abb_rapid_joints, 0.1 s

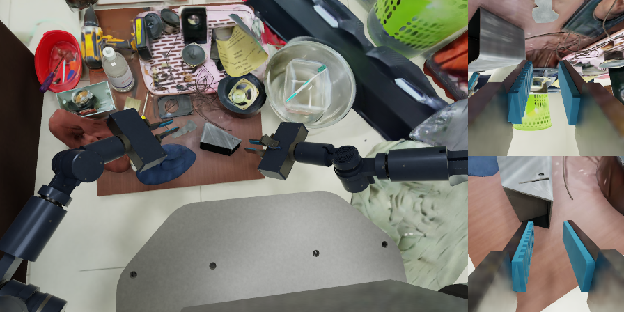R joints 144 -76 -30 72 -2 -14 -99, 405 -54 70, 33 59 -74, 83 -55 -7, 24. L joints -92 -82 120 -82 -53 37 -123, 473 177 102, 43 -71 -56, 86 51 1, 21. Camera 179 112 974, 21 -12 -97, -10 -99 10
T_ROB_R: MoveAbsJ [144.5,-75.5,-29.7,72.1,-2.4,-14.1,-99.0], vmax, fine, tool0;
T_ROB_R: g_MoveTo 23.8;
T_ROB_L: MoveAbsJ [-92.0,-81.6,120.3,-82.5,-53.1,36.6,-122.9], vmax, fine, tool0;
T_ROB_L: g_MoveTo 21.5;

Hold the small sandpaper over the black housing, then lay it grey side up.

T_ROB_R: MoveAbsJ [147.3,-71.6,-31.2,79.9,-3.5,-17.5,-97.0], vmax, fine, tool0;
T_ROB_R: g_MoveTo 24.3;
T_ROB_L: g_MoveTo 19.9;
